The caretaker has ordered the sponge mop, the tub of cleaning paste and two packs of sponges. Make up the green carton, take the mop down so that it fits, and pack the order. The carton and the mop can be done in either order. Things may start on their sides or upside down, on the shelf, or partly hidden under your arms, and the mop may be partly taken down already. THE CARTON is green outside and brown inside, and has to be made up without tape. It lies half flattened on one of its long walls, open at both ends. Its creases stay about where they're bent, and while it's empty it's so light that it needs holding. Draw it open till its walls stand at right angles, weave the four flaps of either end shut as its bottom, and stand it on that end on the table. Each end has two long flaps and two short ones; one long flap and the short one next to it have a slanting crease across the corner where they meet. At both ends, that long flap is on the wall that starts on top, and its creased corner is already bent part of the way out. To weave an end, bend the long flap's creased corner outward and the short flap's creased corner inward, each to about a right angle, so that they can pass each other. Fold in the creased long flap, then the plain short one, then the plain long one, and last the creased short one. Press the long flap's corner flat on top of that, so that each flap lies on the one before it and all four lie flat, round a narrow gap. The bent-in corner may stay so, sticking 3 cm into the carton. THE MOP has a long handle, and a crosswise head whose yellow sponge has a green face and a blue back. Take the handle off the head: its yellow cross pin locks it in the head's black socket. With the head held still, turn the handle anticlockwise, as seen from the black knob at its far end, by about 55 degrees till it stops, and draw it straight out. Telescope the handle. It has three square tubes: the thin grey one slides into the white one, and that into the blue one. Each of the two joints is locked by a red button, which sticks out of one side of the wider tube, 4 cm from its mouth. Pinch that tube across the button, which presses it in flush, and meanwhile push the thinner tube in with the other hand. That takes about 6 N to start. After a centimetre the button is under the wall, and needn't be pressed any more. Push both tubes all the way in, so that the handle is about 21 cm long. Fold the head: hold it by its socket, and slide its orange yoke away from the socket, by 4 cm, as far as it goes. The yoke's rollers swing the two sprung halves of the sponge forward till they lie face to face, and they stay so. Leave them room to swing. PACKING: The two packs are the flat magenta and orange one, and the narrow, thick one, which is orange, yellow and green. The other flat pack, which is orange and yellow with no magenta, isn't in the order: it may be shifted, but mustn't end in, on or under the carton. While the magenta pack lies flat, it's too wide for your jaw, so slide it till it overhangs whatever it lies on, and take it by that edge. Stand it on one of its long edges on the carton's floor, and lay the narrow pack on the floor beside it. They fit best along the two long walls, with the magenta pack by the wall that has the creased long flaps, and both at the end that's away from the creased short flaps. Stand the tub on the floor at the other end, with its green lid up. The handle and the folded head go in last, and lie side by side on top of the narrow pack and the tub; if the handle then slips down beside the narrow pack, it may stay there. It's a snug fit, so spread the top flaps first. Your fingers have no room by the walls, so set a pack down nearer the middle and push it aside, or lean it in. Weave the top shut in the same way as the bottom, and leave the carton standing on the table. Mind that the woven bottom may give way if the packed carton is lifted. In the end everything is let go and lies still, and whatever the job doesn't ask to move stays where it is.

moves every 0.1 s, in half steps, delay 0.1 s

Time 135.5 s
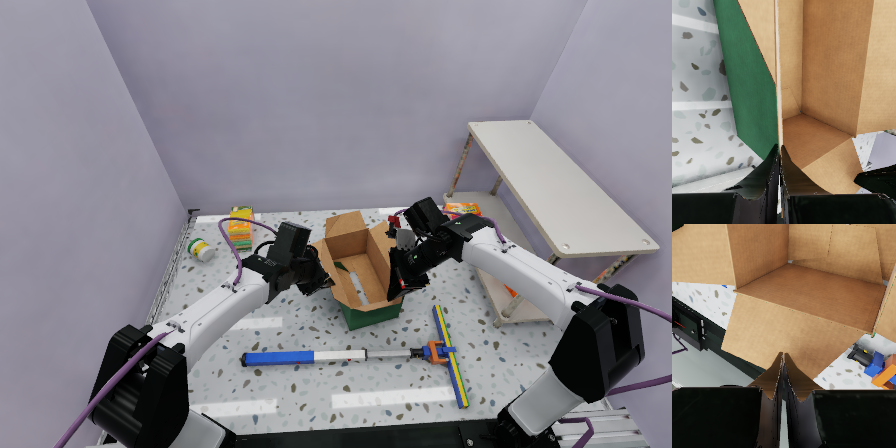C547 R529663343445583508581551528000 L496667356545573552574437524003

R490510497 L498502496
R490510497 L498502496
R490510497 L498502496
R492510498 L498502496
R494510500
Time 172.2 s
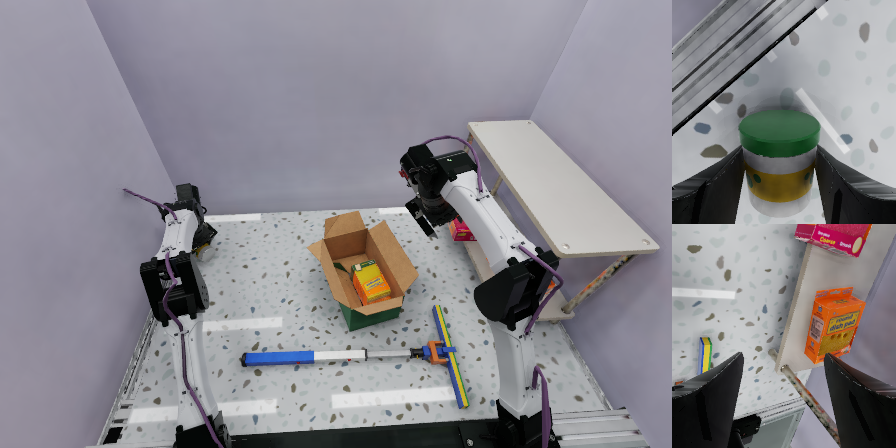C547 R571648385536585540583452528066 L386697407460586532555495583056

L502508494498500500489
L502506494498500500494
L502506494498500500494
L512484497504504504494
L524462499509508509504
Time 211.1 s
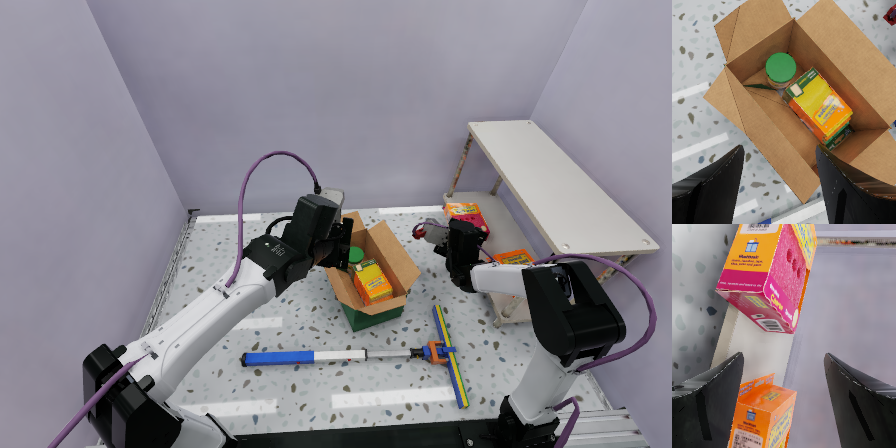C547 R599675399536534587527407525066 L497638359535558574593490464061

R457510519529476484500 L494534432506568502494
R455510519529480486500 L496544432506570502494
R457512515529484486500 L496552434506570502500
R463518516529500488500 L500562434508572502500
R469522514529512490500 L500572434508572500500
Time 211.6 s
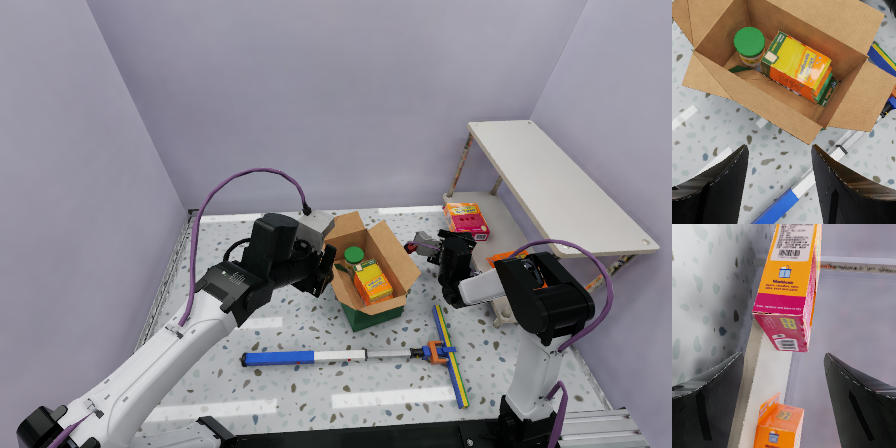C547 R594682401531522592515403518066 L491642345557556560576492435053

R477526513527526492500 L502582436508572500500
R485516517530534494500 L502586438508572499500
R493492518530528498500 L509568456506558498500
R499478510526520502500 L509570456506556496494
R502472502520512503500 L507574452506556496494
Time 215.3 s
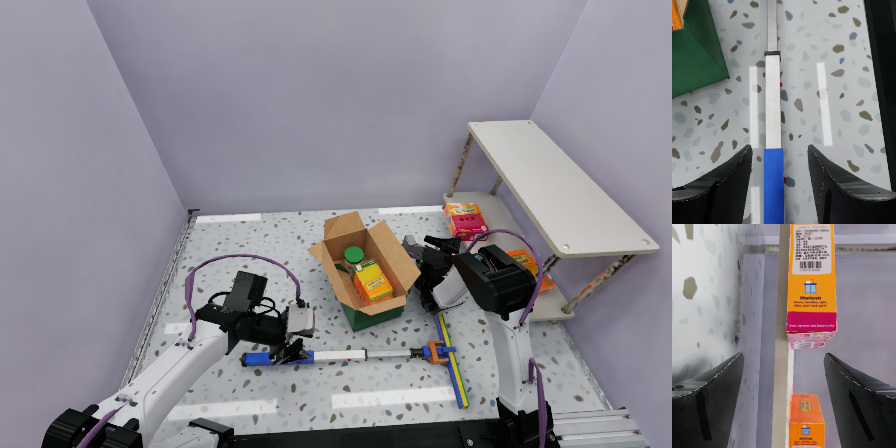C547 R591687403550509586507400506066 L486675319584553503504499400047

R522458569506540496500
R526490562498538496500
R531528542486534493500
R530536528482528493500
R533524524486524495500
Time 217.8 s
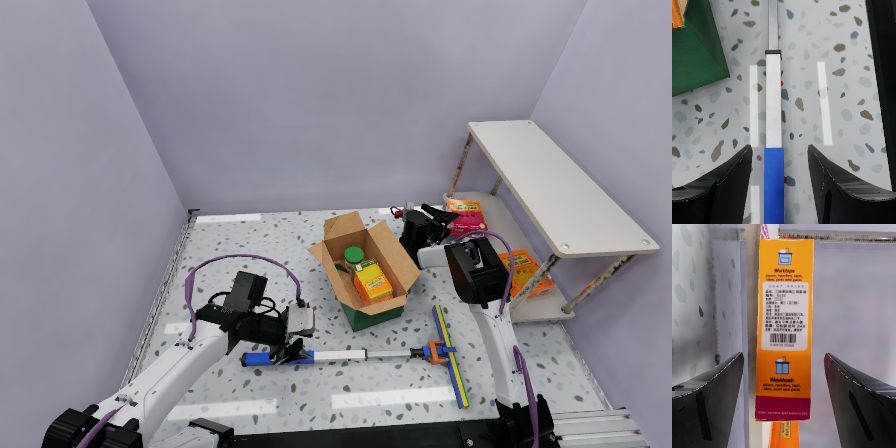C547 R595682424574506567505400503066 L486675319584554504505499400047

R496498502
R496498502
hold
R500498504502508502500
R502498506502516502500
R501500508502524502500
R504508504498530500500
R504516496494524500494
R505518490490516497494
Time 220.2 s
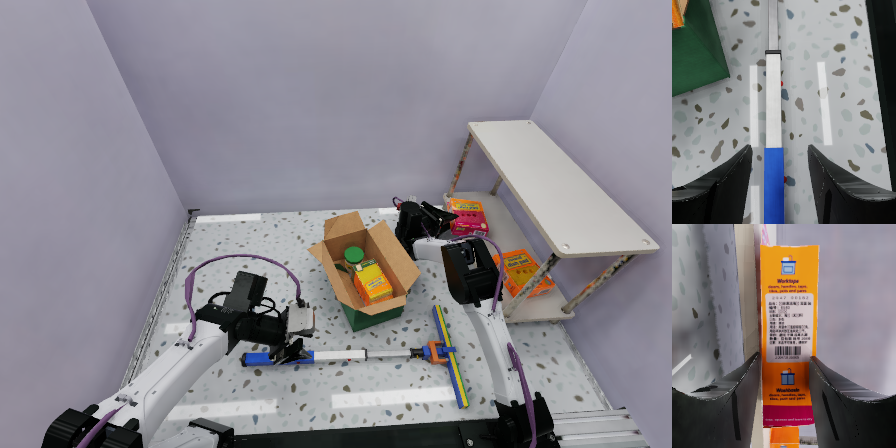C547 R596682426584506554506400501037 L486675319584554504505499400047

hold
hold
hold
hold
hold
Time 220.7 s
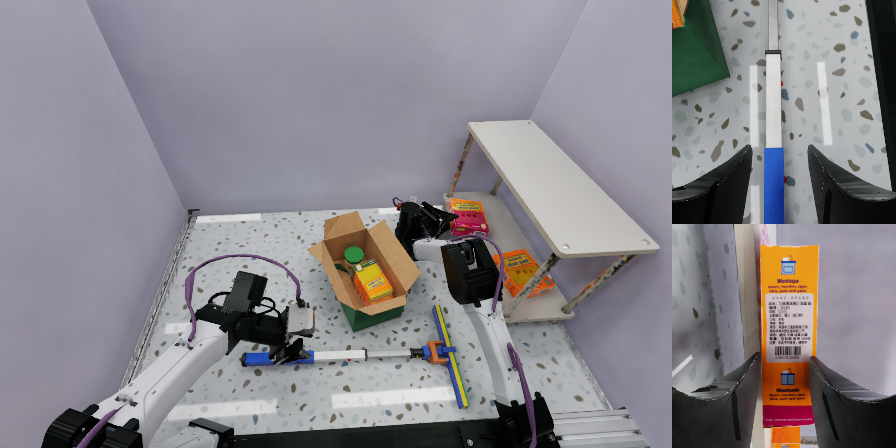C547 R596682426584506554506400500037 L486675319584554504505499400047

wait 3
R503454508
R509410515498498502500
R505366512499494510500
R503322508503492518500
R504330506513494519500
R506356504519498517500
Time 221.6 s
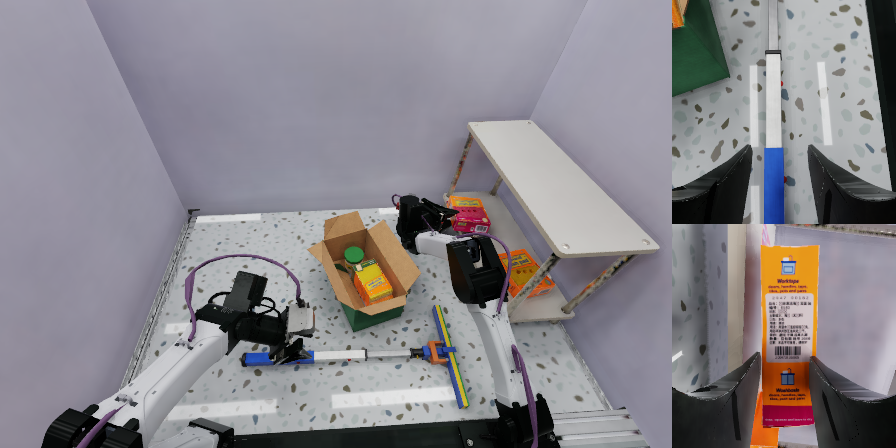C547 R595671427581513557509401510037 L486675319584554504505499400047

R506360500519498519500
R502364496511494521500
R495344490506492528500
R497350486512494525500
R494330476516494531500
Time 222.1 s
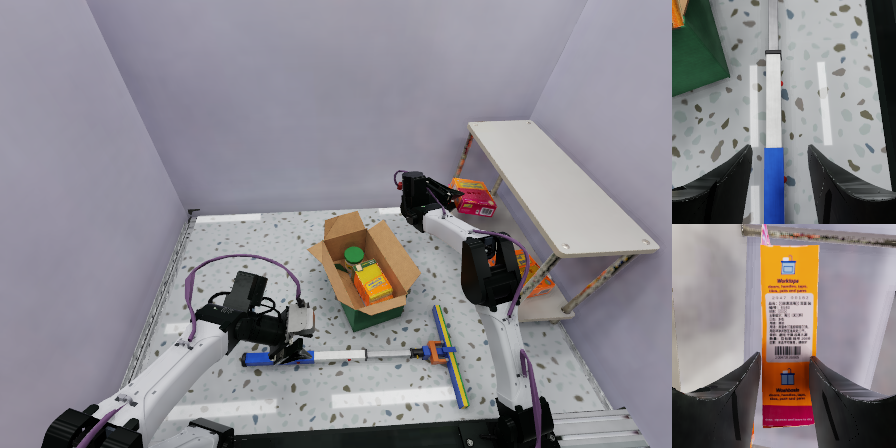C547 R594654428577520561519402509037 L486675319584554504505499400047

R479352457512492535500
R461372447507490541500
R446400433503490544500
R437424420501488546500
R452450427500492540500
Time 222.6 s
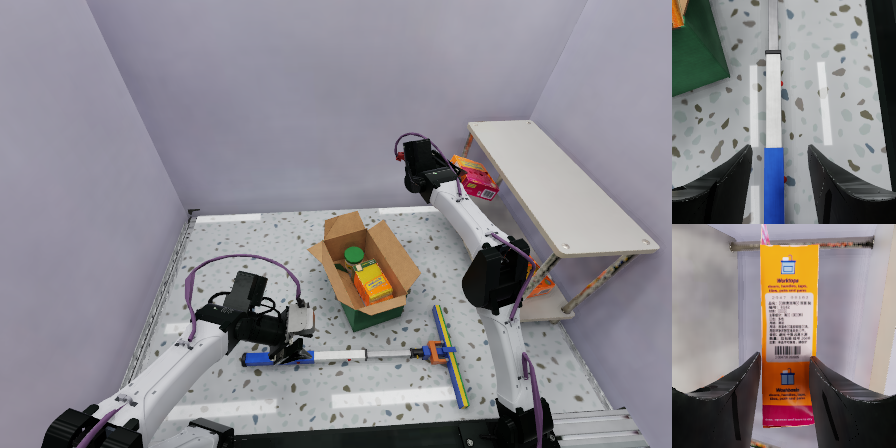C547 R585634423566533568539408506037 L486675319584554504505499400047

R455480425496494538500
R453478425498494540500
R458466429503496540500
R451448425509496545500
R447432423513498549500
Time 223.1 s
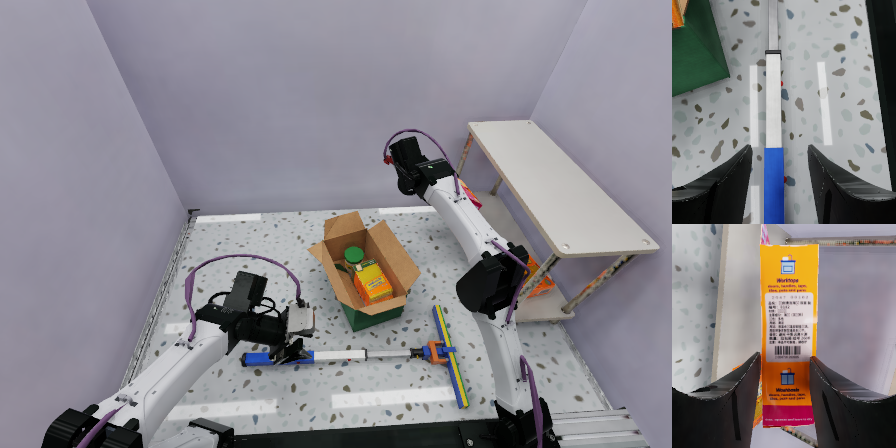C547 R573640413553552567555419520037 L486675319584554504505499400047

R454430429515500545500
R450436429513500545500
R449450425507498547500
R456454431505500542500
R450460429503500544500
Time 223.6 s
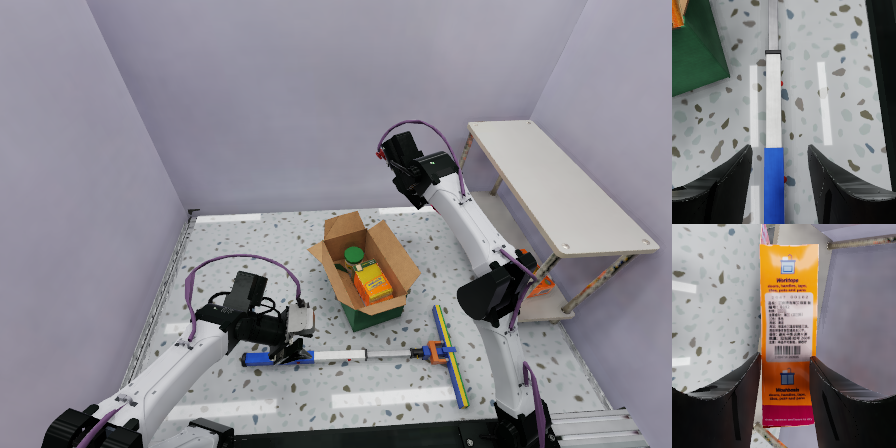C547 R561636402536563569572434522037 L486675319584554504505499400047

R446466429501500544500
R452464435501500542500
R448460431501498544500
R446462429501498546500
R452466435501500542500
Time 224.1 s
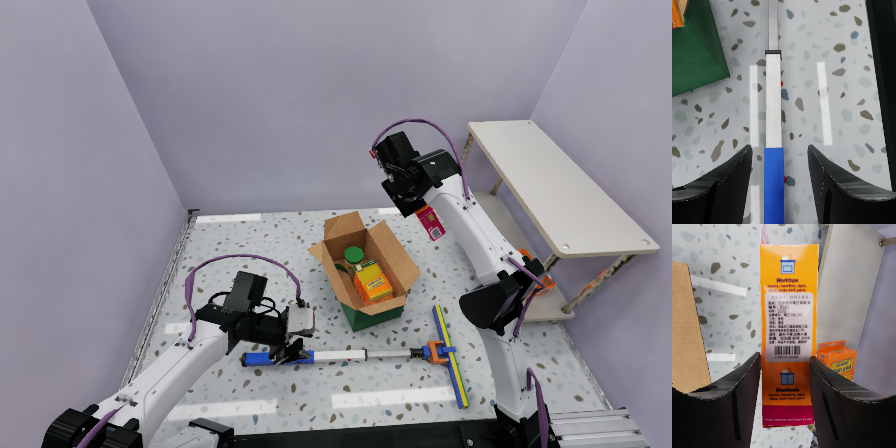C547 R549636391519573566584453527037 L486675319584554504505499400047

R444468434503498544500
R436470440505498546500
R441472448505498544500
R433468454509498549500
R429466455511498553500
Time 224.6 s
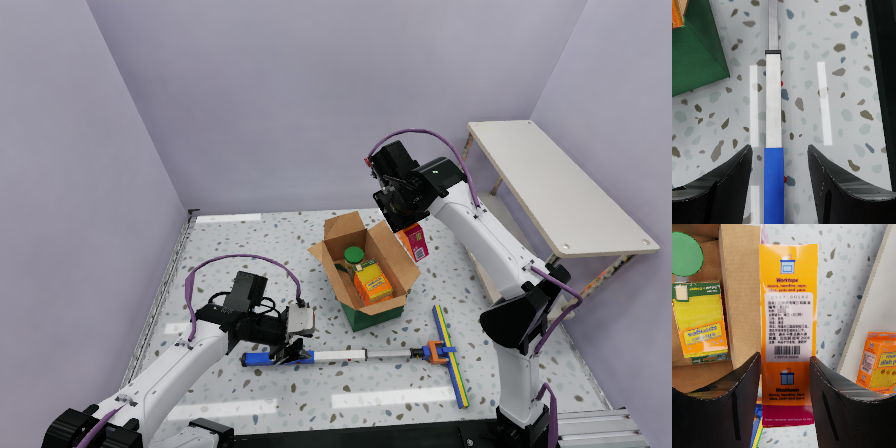C547 R540638379505579562589469532037 L486675319584554504505499400047

R427472457511496551500
R413476450509492555500
R416470461511496553500
R428468467511498551500
R447458485513500543500
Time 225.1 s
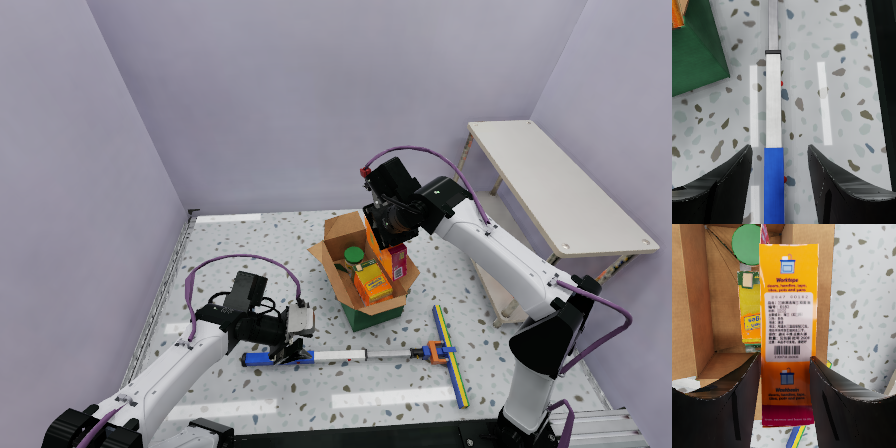C547 R527641367483579559592492537037 L486675319584554504505499400047

R453456489514502539500
R458456491512502535500
R461460490512502533500
R465460490510500531500
R470458494510500527500
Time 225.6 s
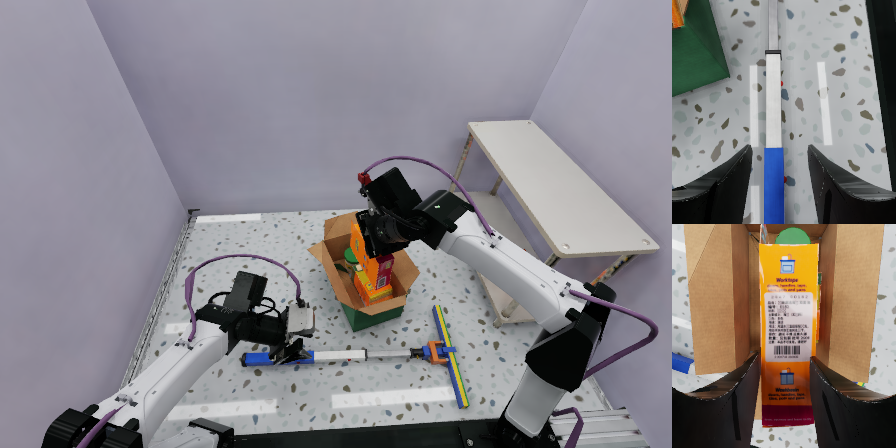C547 R520642362472577558592504539037 L486675319584554504505499400047

R474454498512502527500
R476456499512502525500
R476458497511502523500
R476456497511502523500
R480456501511502521500
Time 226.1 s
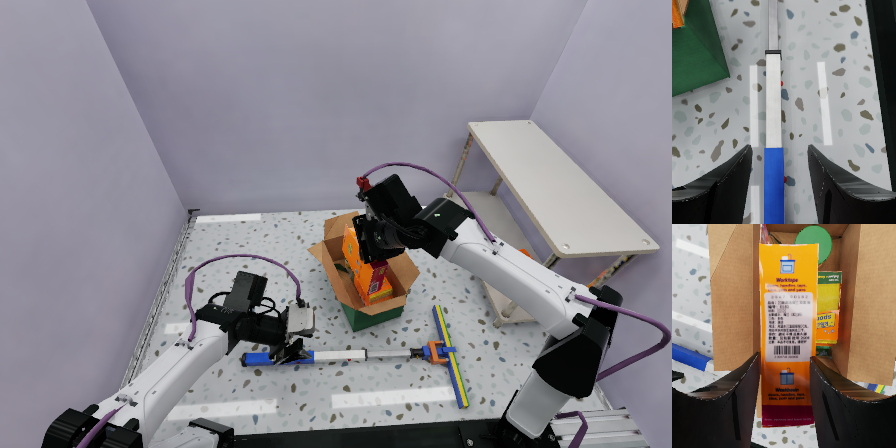C547 R516642360467575557591510540037 L486675319584554504505499400047

R488458503511502519500
R494456506511502517500
R496454508513504515500
R495454510513504515500
R495454510511504515500
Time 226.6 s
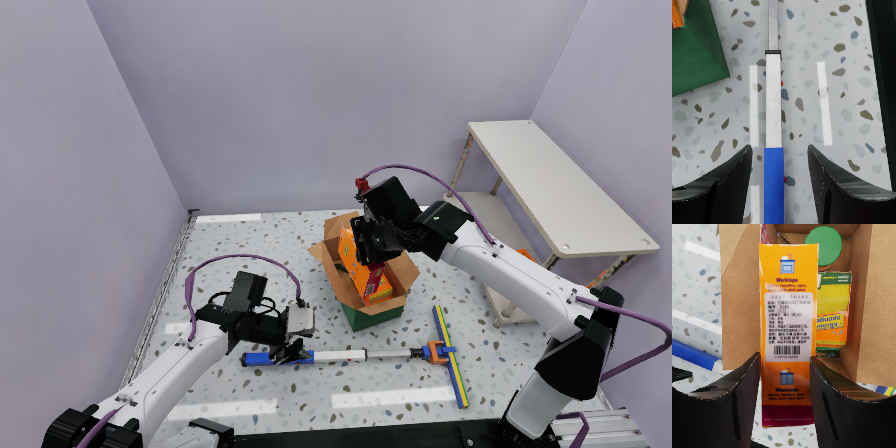C547 R515642359464574558591513540037 L486675319584554504505499400047

R498460508511504513500
R500470508507502508500
R500484506504502504500
R500498506
R500502506
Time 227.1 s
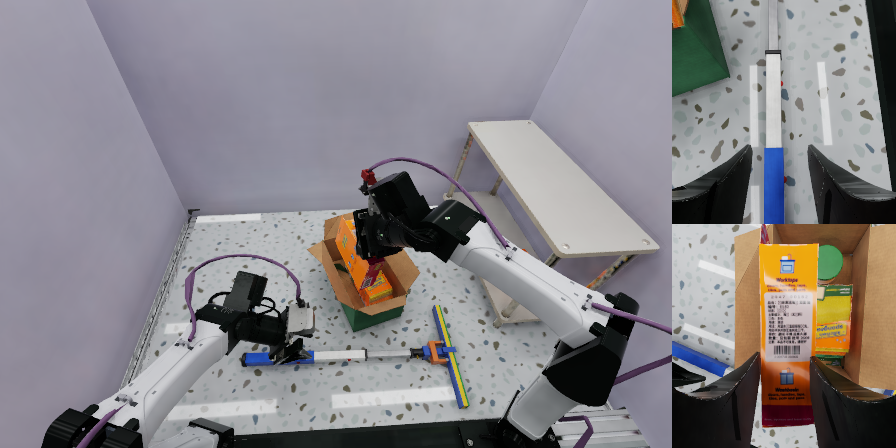C547 R515637360461569561590516540037 L486675319584554504505499400047

R500502506
R500502506
R500502504
R500502504
R500504504
R502506502
R502508500
R502506498
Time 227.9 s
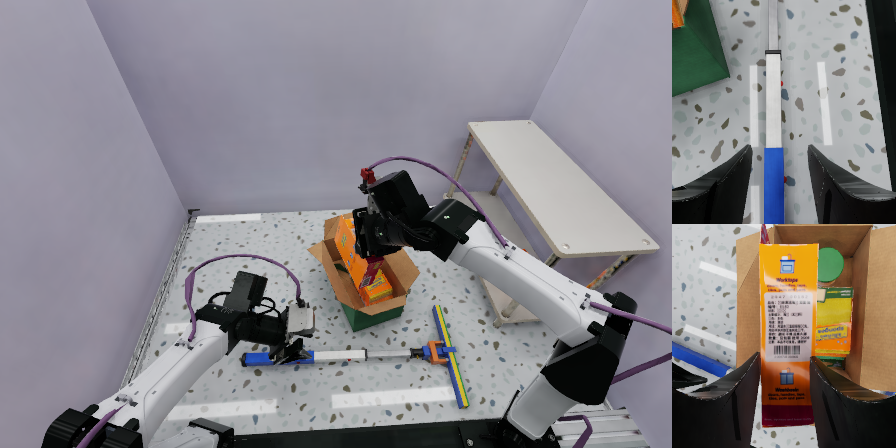C547 R514637360460568561590516540037 L486675319584554504505499400047

R502504498
R502502498
R500532498498502494500
R496562498499504490500
R496572500497506488500
R490594497497506486500
R484594497499504488500
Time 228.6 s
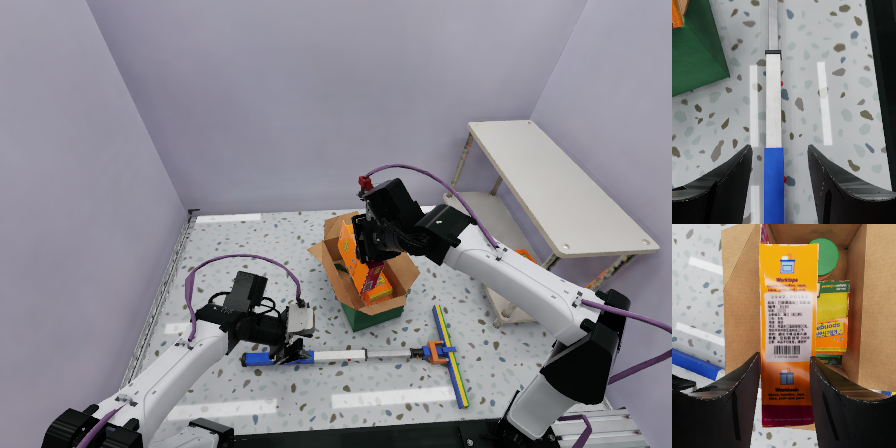C547 R515644360466572561592512537037 L486675319584554504505499400047

R484582499500504492500
R488586497
R490588499
R492572498
R490568495502502504500
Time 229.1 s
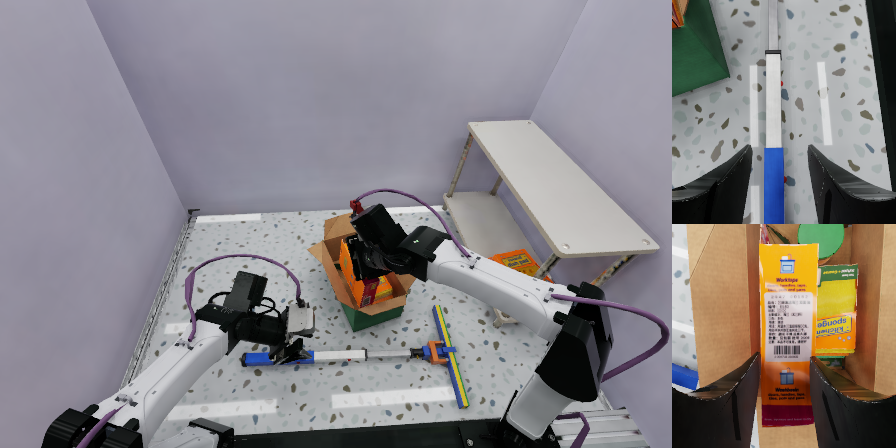C547 R515662359472576559593507535037 L486675319584554504505499400047

R486554499505500508500
R488556497505500508500
R492558494
R492546494
R488536495504498504500
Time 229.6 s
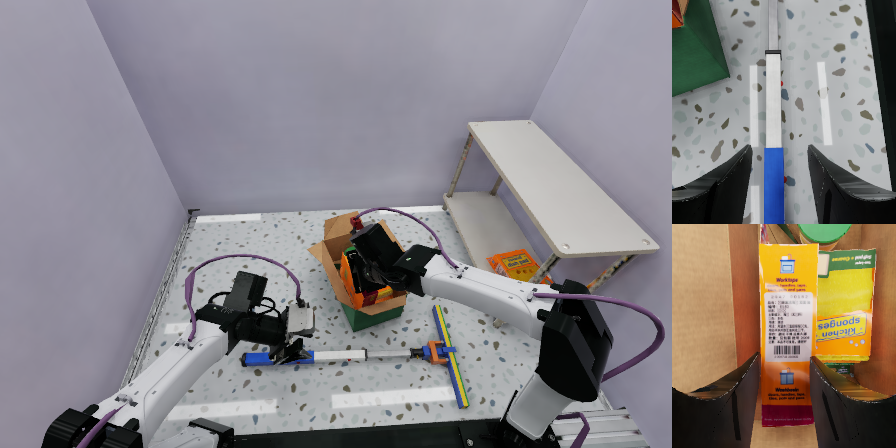C547 R515670359471575560593508535037 L486675319584554504505499400047

R490532493
R493532492
R495534490
R497538488
R497540488
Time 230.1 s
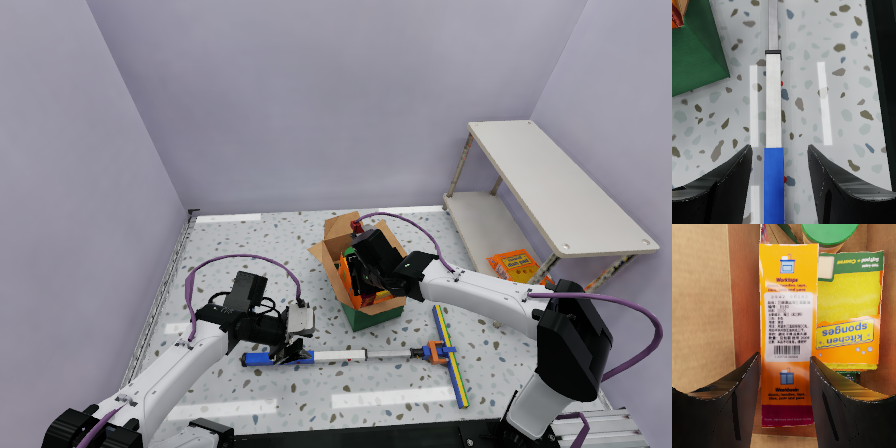C547 R514674360469573561593510535037 L486675319584554504505499400047

R497540488
R499536488
R499530488
R499522488
R497520488
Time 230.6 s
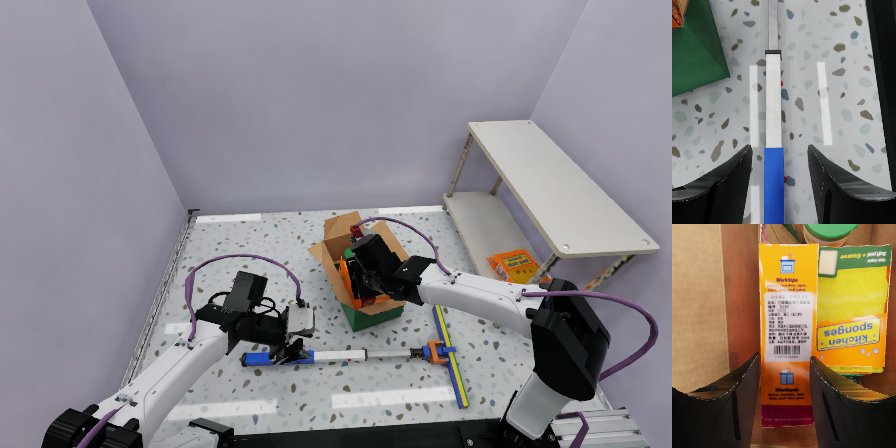C547 R514676359469573561593510535037 L486675319584554504505499400047

R499520488
R501518488
R500510494
hold
hold
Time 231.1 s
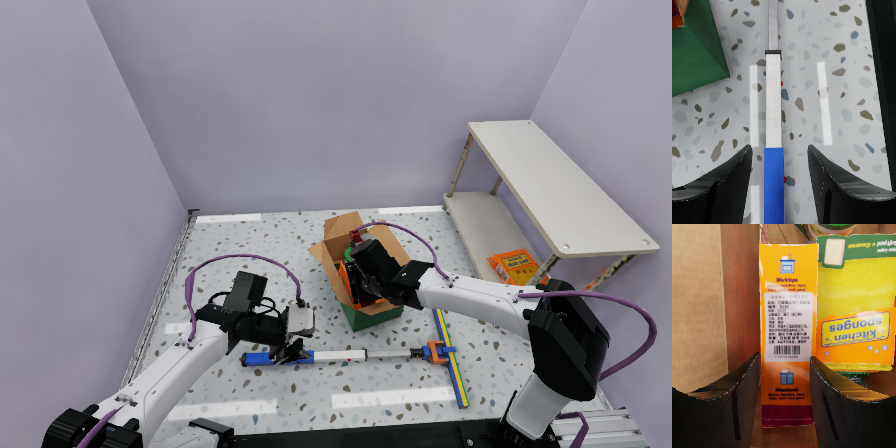C547 R514679358469573561593509536037 L486675319584554504505499400047

hold
hold
hold
hold
R502502498500500500514
R502500500500500500512
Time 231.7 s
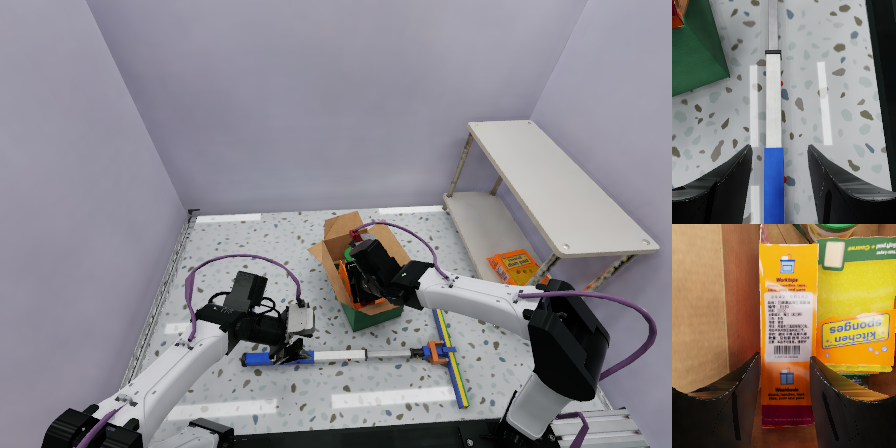C547 R513679358469573561593509536037 L486675319584554504505499400047

R502502500500500500510
R502500498
hold
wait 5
R503476488 L526512504
R507454478 L554526507
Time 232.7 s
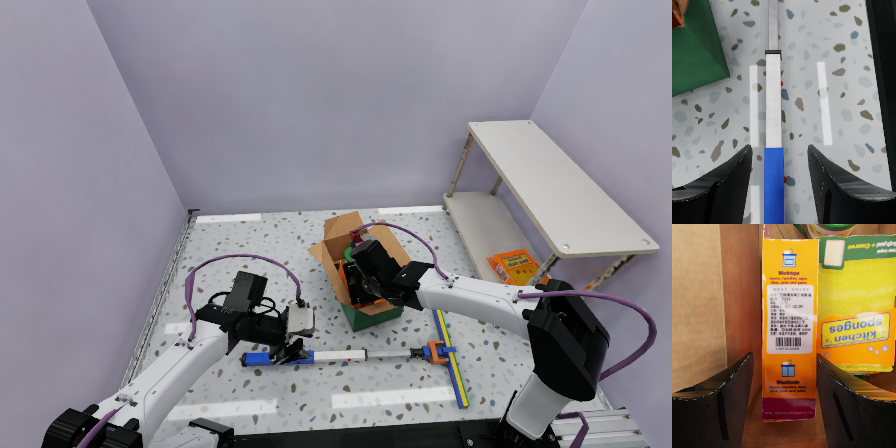C547 R514679358469573561593509536049 L486675319584554504505500400047

R507450476 L556528509
R511422481 L563534518
R515402491 L566532532502490500500
R512406499 L560526534504490498500
R520398505502498502500 L562528530504490498500
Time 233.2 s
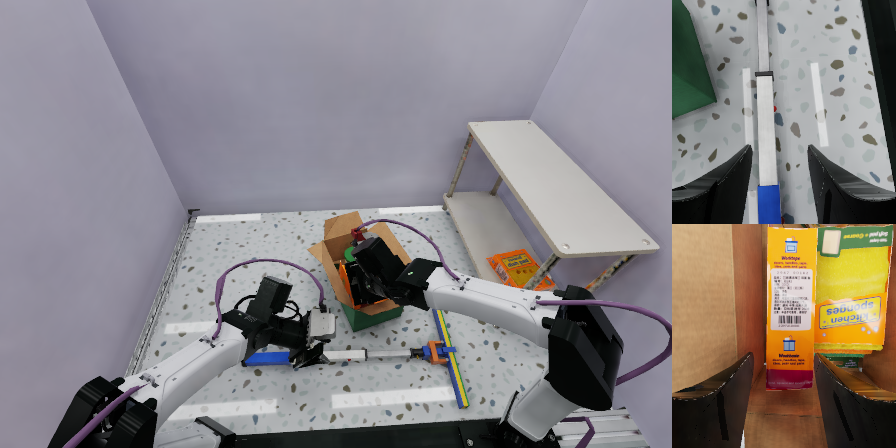C547 R515672354469574560593509536049 L498681318584554499500497400047

R529398510502494502500 L560524534506488498500
R537398512500492500500 L564522534506488498500
R551406493502476500500 L546514527506490498500
R564416472502462500500 L526502528506490498500
R552442465502464498500 L510490529508490497500
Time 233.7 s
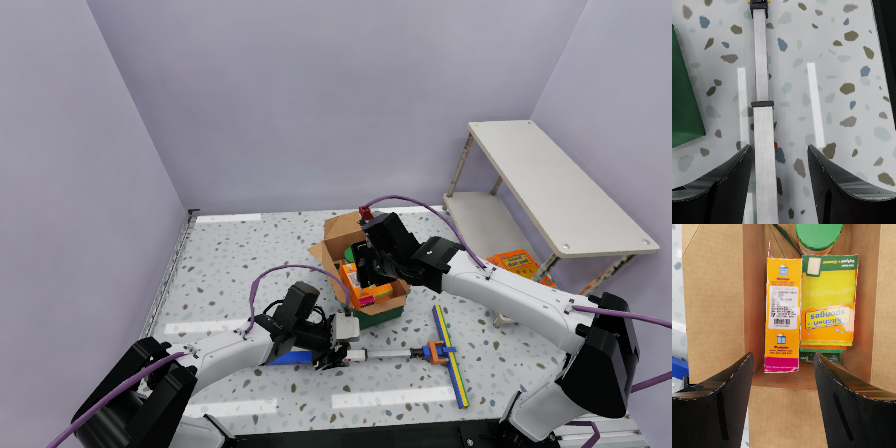C547 R520655356465572560591510541049 L508688319584555498501496400047

R553458453502456498505 L504490524508492497500
R554482445500450494505 L505492520506492498500
R564502436497442492507 L503492518506492498500
R572496432498440494500 L501494514504494498500
R568492430502436496505 L501496510
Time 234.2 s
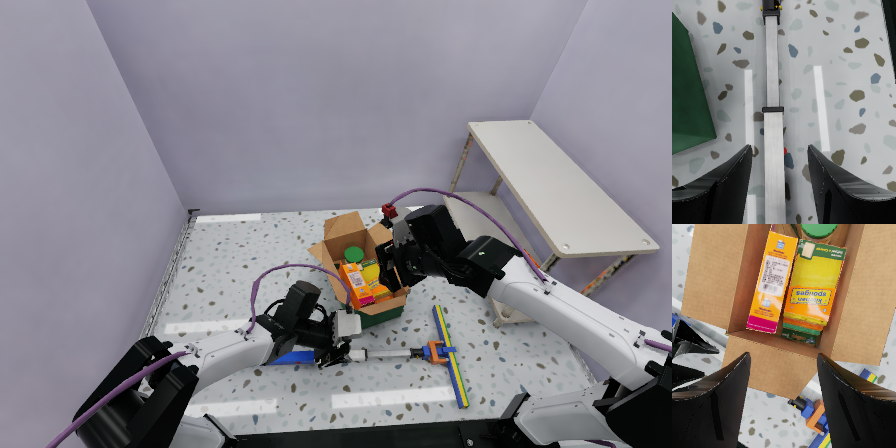C547 R532649348452570553579509561056 L509687321584554502504498400047

R563496426504434498500 L500498504
R555518427502432498505
R553538427500430498500
R544560433500430500505
R536570436500432500500
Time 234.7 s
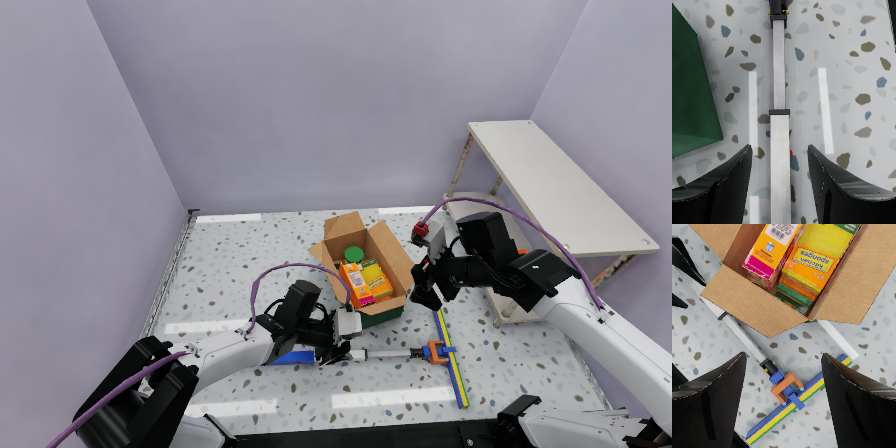C547 R546651339439569538557505582062 L509686322585553504505499400047

R519556445500442504500
R513556453502446506500
R511558457503448508500
R515566459503450508500
R517570459503450508506
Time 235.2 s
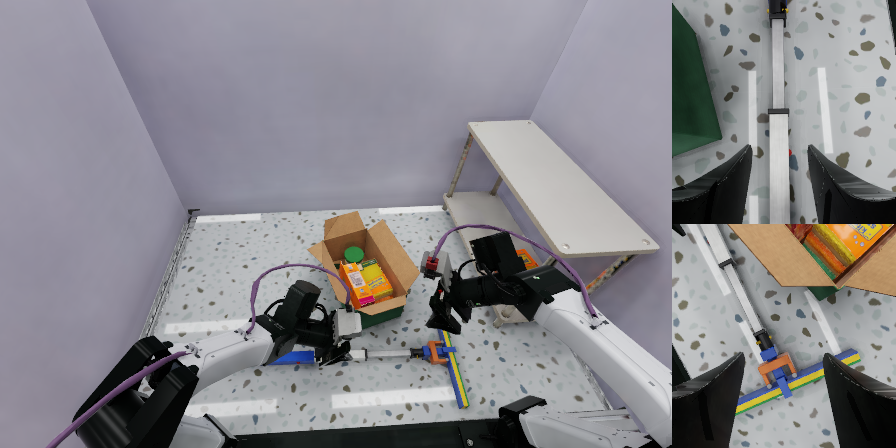C547 R553666332433571521534505594064 L509687322584553503505499400047

R514568461503450510506
R512568461501454512500
R504550466499462512500
R500538468499466512500
R496526472501470514500
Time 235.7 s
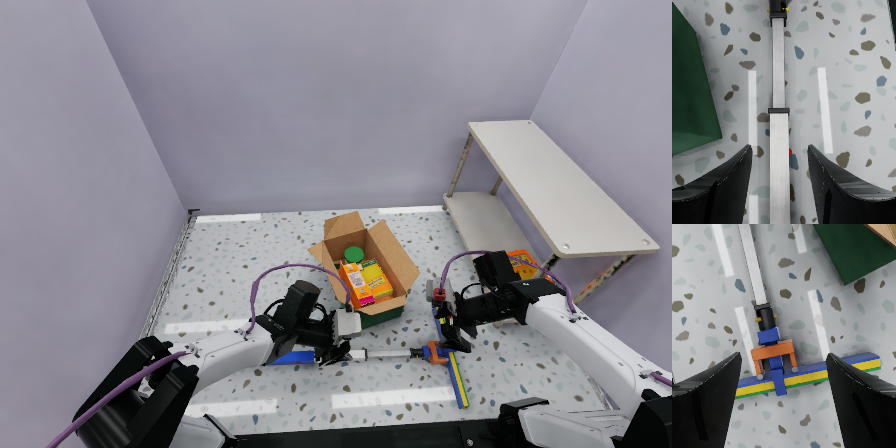C547 R557678328430571509516502599069 L509687322584554503505499400047

R498528472497474514500
R500528470495478514500
R498520472493480514500
R496514474493482514500
R494510474493484514500
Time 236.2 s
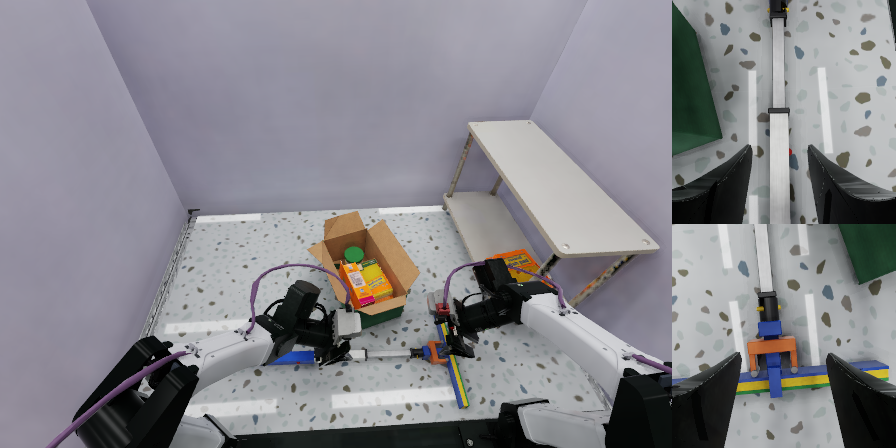C547 R559685327430571503503498600069 L509687322584554504505499400047

R492510471491486513500
R492510469489488513500
R492508471489490513500
R492504473489494513500
R490498475489496515500
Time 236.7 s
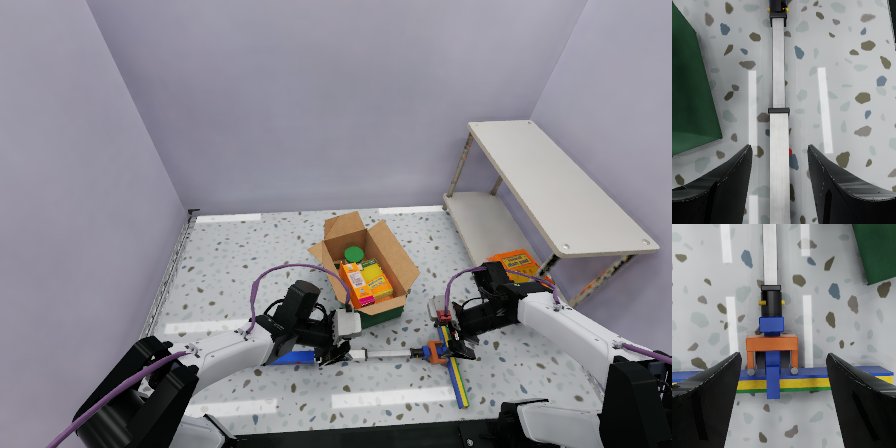C547 R560688326430571500497497600069 L509687322584554504505499400047

R489494477489496515500
R487492479489498515500
R487492479487498515500
R487492477487498515500
R489492479487498513500
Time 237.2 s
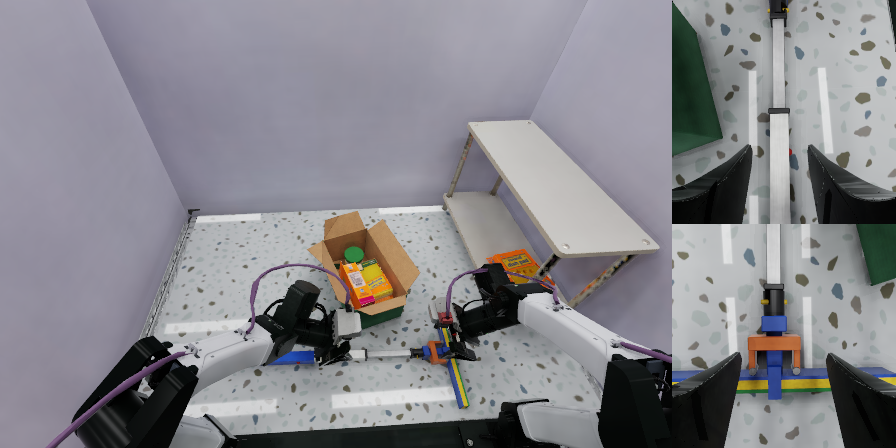C547 R560688326428570498496498600069 L509687322584553504505499400047

R489492483491498509500
R491492489496498506500
R494494496
R498496500
hold
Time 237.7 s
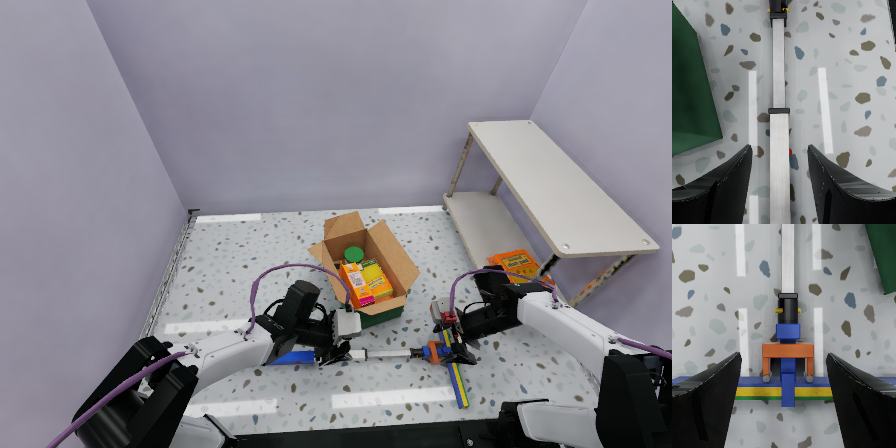C547 R559687323425566495496503600069 L509687322584553504505499400047

R500498504
R500498504
R502498504
R502498506
R502498506
R502498506
R502498506
R502498506
R501520508 L500520502
R501540510 L500538502
R501552510 L502548504
R502554502 L506542506
R502548500 L509534513
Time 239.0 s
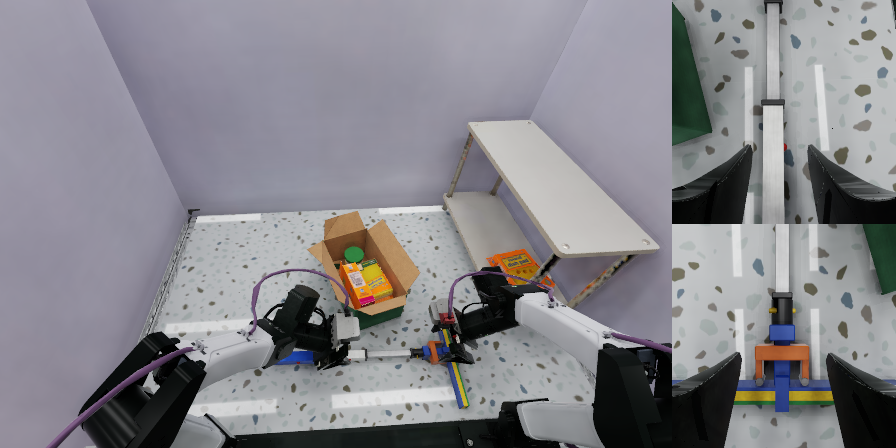C547 R559691324425566495496502600069 L508693320583555502505496400047

R502542502 L511524515506500496500
R502540498 L511524515506500496500
R502540496 L507524512506500496500
R502536494 L507524510506500496500
R502536494 L507522512
